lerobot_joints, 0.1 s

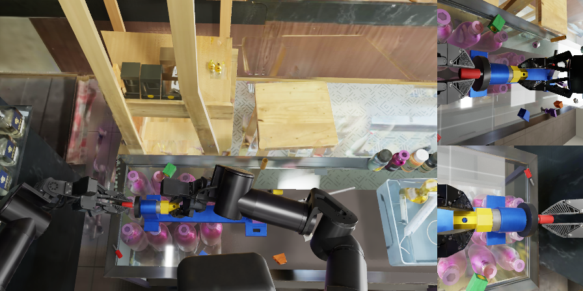R joints -54 -17 76 -100 -25 61 32, 359 135 91, -1 50 -86, 100 1 -1, 28. L joints -5 66 -23 -89 20 -9 -67, 357 291 116, 3 -70 -71, -100 -2 -1, 17. Camera 52 12 1342, 39 -1 -92, 2 -100 2
{"right_j1.pos": -54.1, "right_j2.pos": -17.0, "right_j3.pos": 76.5, "right_j4.pos": -100.1, "right_j5.pos": -24.5, "right_j6.pos": 61.0, "right_j7.pos": 32.0, "right_grip.pos": 27, "left_j1.pos": -5.4, "left_j2.pos": 66.5, "left_j3.pos": -23.2, "left_j4.pos": -89.5, "left_j5.pos": 20.0, "left_j6.pos": -8.7, "left_j7.pos": -67.1, "left_grip.pos": 17}

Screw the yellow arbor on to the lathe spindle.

{"right_j1.pos": -54.1, "right_j2.pos": -17.0, "right_j3.pos": 76.5, "right_j4.pos": -100.1, "right_j5.pos": -24.5, "right_j6.pos": 61.0, "right_j7.pos": 32.0, "right_grip.pos": 0, "left_j1.pos": -4.9, "left_j2.pos": 66.8, "left_j3.pos": -23.3, "left_j4.pos": -89.6, "left_j5.pos": 20.3, "left_j6.pos": -9.1, "left_j7.pos": -67.6, "left_grip.pos": 0}
